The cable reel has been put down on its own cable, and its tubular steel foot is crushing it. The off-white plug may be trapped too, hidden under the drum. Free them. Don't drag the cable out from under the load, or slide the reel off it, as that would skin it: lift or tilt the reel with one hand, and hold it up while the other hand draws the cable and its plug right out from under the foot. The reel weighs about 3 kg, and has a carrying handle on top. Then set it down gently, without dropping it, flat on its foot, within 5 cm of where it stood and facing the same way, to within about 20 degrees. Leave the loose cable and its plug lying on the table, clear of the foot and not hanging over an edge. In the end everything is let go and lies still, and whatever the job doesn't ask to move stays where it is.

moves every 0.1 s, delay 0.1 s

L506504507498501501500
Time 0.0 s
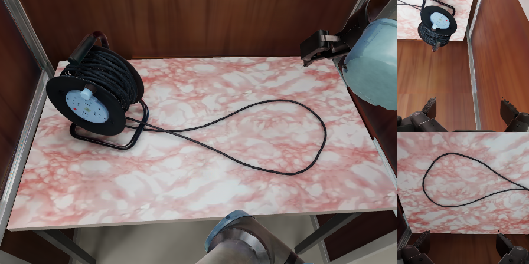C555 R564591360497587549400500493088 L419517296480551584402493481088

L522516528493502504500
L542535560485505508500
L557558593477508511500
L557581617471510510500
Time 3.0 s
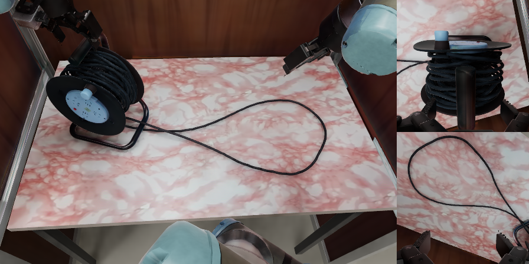C555 R559610379478591535418502442088 L432615397509598519404503529088

R465567540497459500500
R459572535498459500500
R454576530498458501500
R451578523499459502500
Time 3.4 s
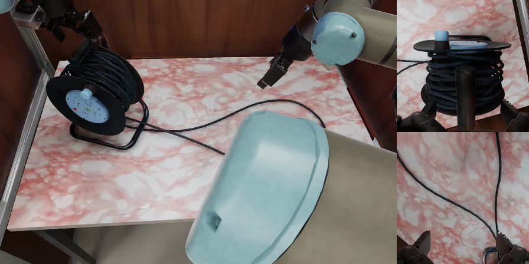C555 R544639394464592514463500407088 L432615397509598519404503529088

R450579517499461503500
R450576509500464504500
R451573503500466505500
R455566498500470505500
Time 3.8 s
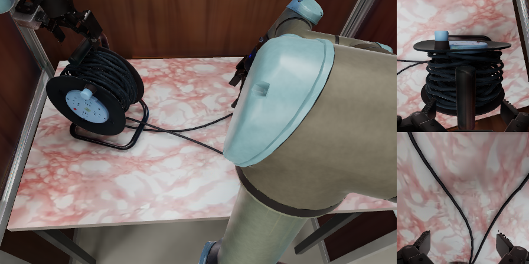C555 R526667398458591494510498401088 L432615397509598519404503529088

R461558496500474504500
R468547494500479504500
R476535494500484503500
R485522496500491502500
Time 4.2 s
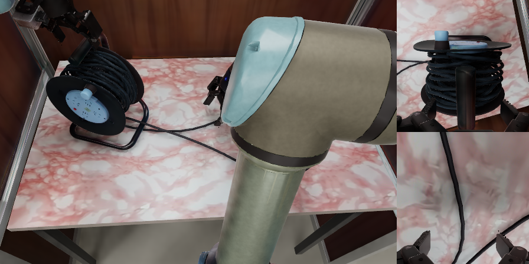C555 R514683396457589483536499407088 L432615397509598519404503529088

R493510499500496501500
R499503500
hold
hold
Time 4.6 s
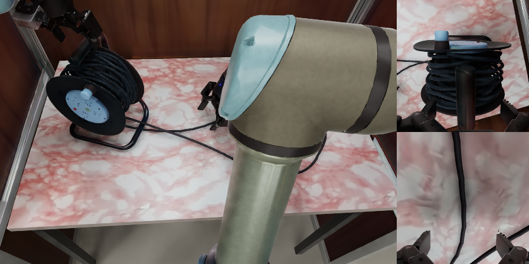C555 R511687396457588480541500409088 L432615397509598519404503529088

hold
R500501500500500500460 L500501500500500500492
R500502500500500500460 L500502500500500500492
R500503500500499500460 L500502500500500500493
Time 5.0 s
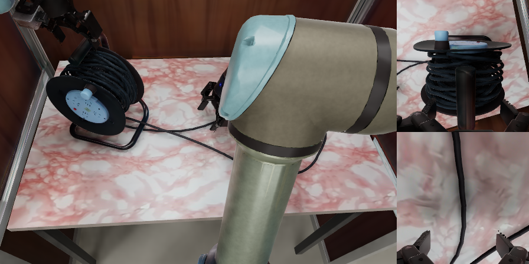C555 R511687396457588480541500409072 L432615397509598519404503529080

R500503500500499500469 L500502500
R500503500500499500485 L500502500
R500503501500499500475 L500503500500500500493
R500503501500499500480 L501503500500500500493
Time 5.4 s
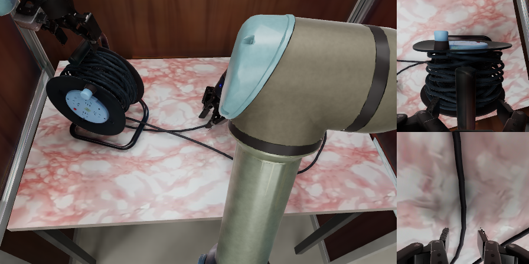C555 R511688396457588480542500409041 L432616397509598519404503529080

R500503501500499500481 L501503500500500500493
R500503500 L501503500
R499503500500499499500 L501503500
R499503500 L501503500499500500492
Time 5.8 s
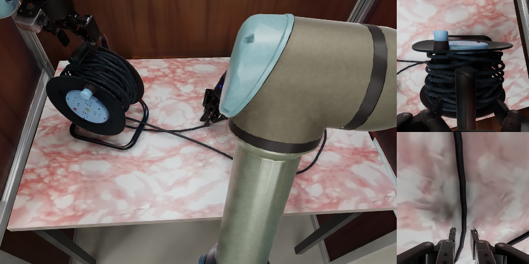C555 R511689396457588479543500410022 L432617397509598520404503529073

R499503500500498500500 L501503500499500500492
R500503501 L501503500499500500493
R500503501 L501503501
R500502501 L501503500
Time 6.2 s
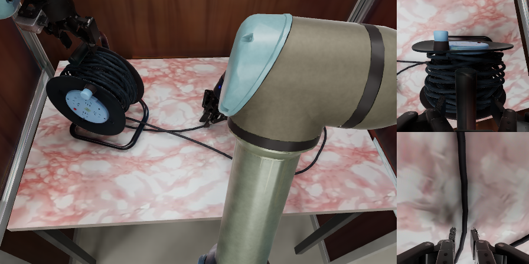C555 R511690396457588478545500410022 L432618397509598519404503528065

R500502501 L501504500500500500493
L502504500500500500493
R500502500 L502504500500500500493
R500502500 L502503500
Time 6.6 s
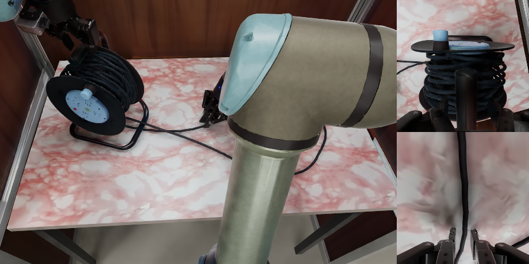C555 R511691396457588478545500410022 L432619397509598519404503528058

R500502500 L501503500
L501503500500500500492
R500501500 L501504500500500500492
R500502500 L501504500500500500493
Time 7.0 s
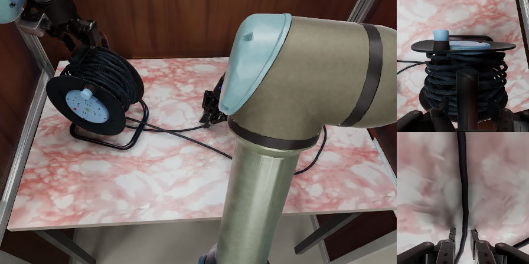C555 R511691396457588478545500410022 L432620397509598519404503528050

L501503500
L501502500
L501503500500500500493
R500501500 L501503500500500500493
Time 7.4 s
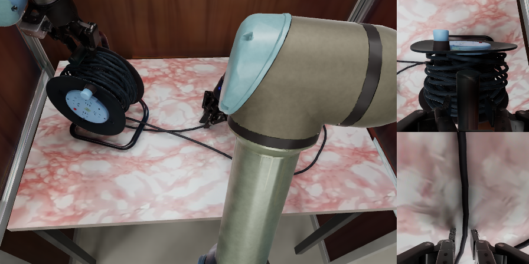C555 R511692396457588478545500410022 L433620397509598519404503528049

L501504500500500500493
R500502500 L501503500
L501503500
hold
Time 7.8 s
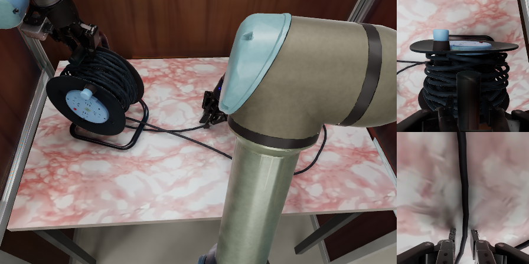C555 R511692396457588478545500410022 L433621397509598520404503528042

R500501500
R500502500
R500503500
R500503500
R500500500
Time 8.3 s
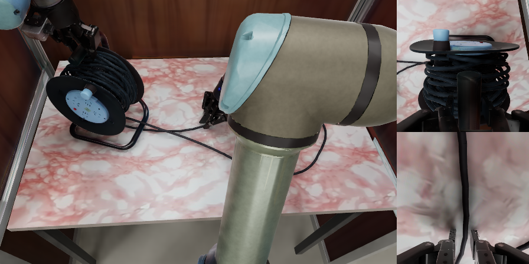C555 R511692396457588479544500410022 L433622397509598519404503528042

hold
R500499500
R500498500
hold
L500500500500500500460
R500498501 L500500500500500500460
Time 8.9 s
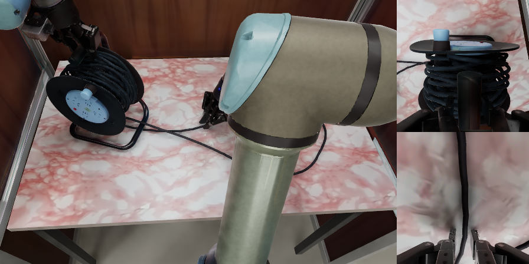C555 R511692396457588478544499410022 L433622397509598519404503528041

R500497501501500500478 L500499500500500500460
R500497501501500500478 L500499500500500500471
R500498500500500500478 L500499500500500500471
R500500500500500500493 L500499500500500500471
